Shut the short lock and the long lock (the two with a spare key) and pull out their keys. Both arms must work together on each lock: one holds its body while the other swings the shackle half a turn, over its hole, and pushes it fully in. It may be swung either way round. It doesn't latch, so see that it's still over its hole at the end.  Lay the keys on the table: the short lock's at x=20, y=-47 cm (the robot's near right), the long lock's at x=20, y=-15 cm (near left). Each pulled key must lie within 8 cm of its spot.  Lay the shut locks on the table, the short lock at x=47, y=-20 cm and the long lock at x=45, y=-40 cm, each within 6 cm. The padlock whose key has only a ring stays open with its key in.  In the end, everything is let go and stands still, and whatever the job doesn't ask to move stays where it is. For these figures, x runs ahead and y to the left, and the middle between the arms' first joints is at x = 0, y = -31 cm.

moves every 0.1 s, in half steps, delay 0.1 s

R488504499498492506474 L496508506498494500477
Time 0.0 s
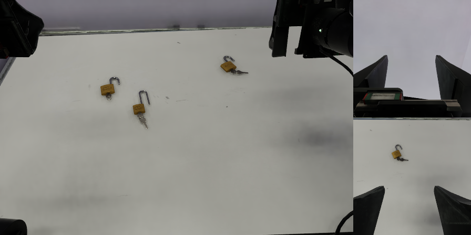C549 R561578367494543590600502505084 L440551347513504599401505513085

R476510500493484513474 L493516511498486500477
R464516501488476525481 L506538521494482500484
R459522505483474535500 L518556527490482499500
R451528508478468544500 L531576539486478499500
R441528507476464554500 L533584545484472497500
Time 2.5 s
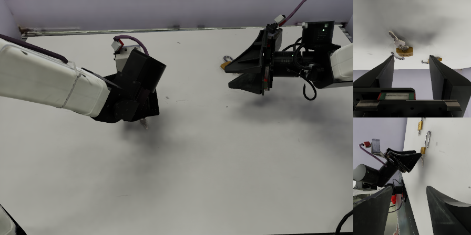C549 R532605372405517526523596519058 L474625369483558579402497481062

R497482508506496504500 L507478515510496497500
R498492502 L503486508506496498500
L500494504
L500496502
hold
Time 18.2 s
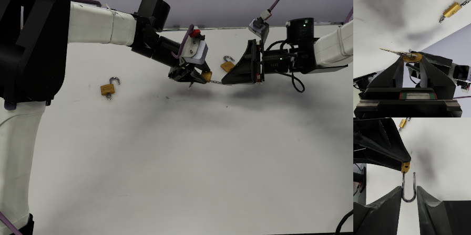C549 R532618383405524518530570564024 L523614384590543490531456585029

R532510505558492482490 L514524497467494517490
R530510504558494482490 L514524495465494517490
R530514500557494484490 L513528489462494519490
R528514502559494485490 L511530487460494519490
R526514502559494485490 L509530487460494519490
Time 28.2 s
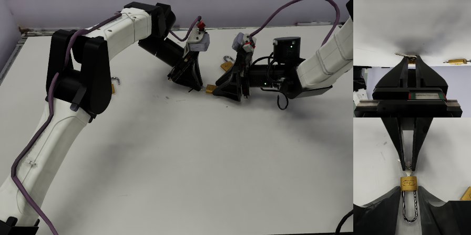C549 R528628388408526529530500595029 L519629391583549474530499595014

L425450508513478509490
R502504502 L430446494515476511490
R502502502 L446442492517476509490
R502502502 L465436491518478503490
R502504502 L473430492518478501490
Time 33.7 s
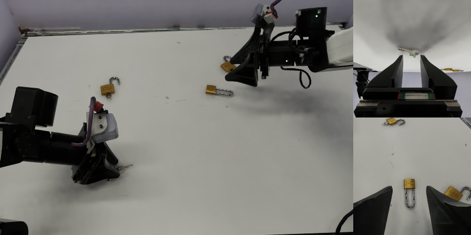C549 R534610386408526528529500596057 L469627328580556522474500597035

R505506512498508496500 L529434564555522492519
R508510523498518494500 L534436577567526491500
R513518539493532489500 L541438586575532492500
R518524552489542487500 L547438586581536490500
R521532562481554484500 L549434588583538490500
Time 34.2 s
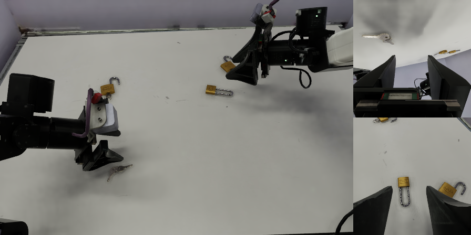C549 R536611389412530536537499593057 L472620338582549529482475595057

R521536568479560484500 L551430588587538489500
R518534574477566482500 L551426588589538489500
R520536574475570482500 L551426586591540489500
R525534570475570482500 L550424582591540491500
R527536564475568484500 L550422582591540491500
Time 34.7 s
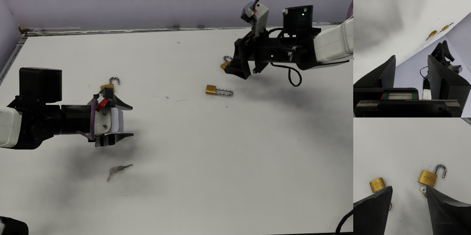C549 R540618402433544559566501575057 L477616351589535530496441581057

R524532554479558486500 L548424576591538491500
R518528546481550490500 L546430572589538491500
R507518533486538495500 L543438566583536492500
R498508524490528499500 L539442561577534492500
R493502511494518502500 L534446553569530493500
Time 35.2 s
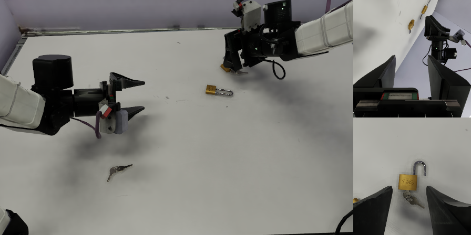C549 R543623412456555571585500553057 L483611365594522525507414550057

R494498506496510504500 L529452542561526495500
R494496502496506504500 L524462532550520496500
R494496502498504504500 L520470526540516497500
R492494501 L515476515528512496500
R492496501 L511480507520510498500
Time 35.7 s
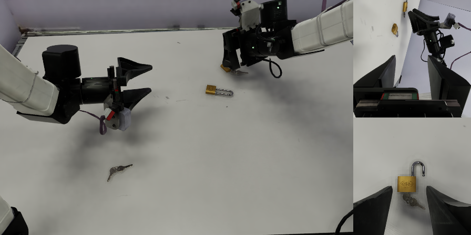C549 R543623412459556572587501549057 L487607373597515520509404525057

R492496501 L508480503516508497500
R492496501 L508482501514508497500
R494498502 L508484501512506497500
L508484501510506497500
L506488500508504499500
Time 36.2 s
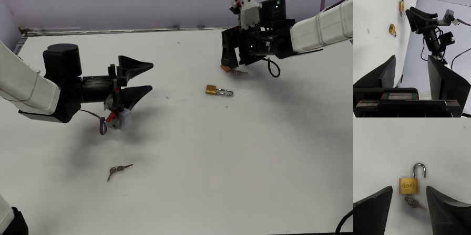C549 R542623413459556572588502548057 L487606373597513518509403520057

L504492502506504498500
hold
hold
hold
hold
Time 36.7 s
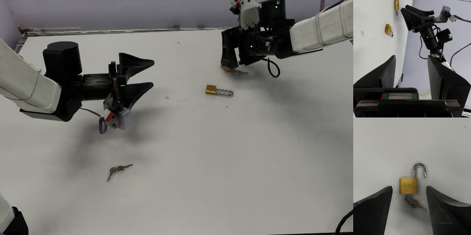C549 R542623413459556572588503548057 L488604373598512516509402516057

hold
R500502502
R500504504
R498510506502500498500
R496514506
R493520508
R491522509506500500500
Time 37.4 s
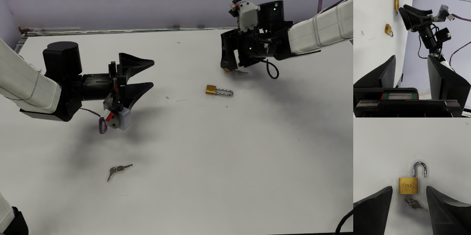C549 R542626413460557571588503547057 L488604373598512516509402516057

R491522509506500500500
R493520508506500500500
R496510506
R498502504
hold
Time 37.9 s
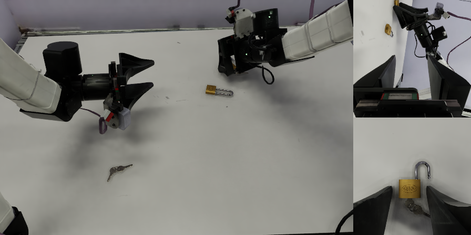C549 R541630413460557572588502548057 L488604373598512516509402516057

hold
hold
R500502500502500500460
R500502498502500500460
R500504496502500500466
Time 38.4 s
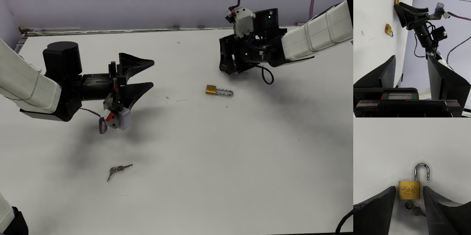C549 R540629414460556572588502547041 L488604373598512516509402516057

R500506496500498500476
R500504496500500500476
R500506496498500500476
R499504492496496500490
R499502490494494500490
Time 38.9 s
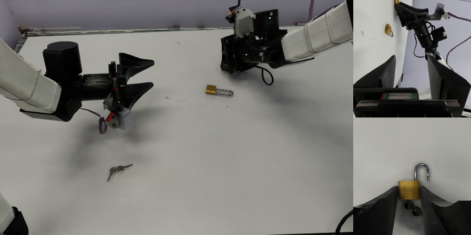C549 R540629414460555573588501547036 L488604373598512516509402516057

R493490481492488501490
R488480475490482503490
R477458460485468509490
R468436445481458513490
R456410428478446520490
R442384421480440525490
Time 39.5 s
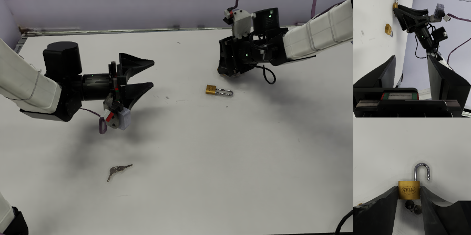C549 R537629409450559563582508557036 L488604373598512516509402517057

R432362416486436531490
R424346416489434535490
R419352407489432537490
R414364399485430537490
R416386395481430535490
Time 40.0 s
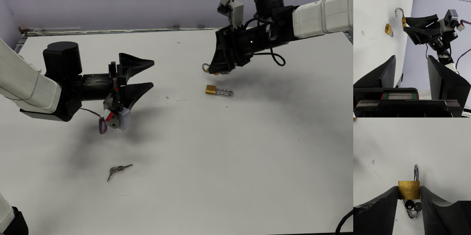C549 R526616395425557535558529576036 L488605373598512516509402517057

R412400389477428532490
R422418396476432528490
R433442404472436524490
R453468414471444518490
R464478421471450516490
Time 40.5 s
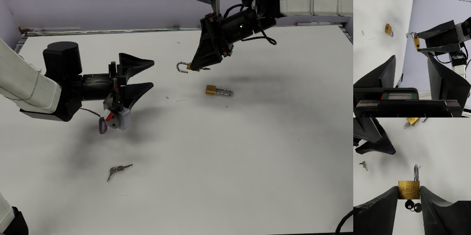C549 R511604383412548500524543587036 L488605373598512516509402517057

R473474440481460515490
R475466458493466515490
R482460469497476516490
R490458475497484516490
R496458476495488516490
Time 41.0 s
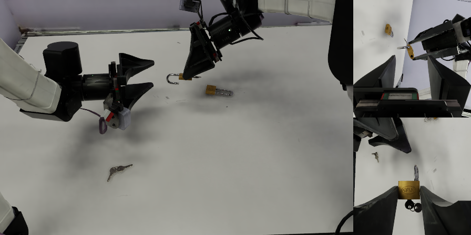C549 R506607377414547481508549587036 L488605373598512517509402517057

R496458480493490515490
R495458482493492513490
R495458484495492514490
R495464486495494514490
R497474488495496512490
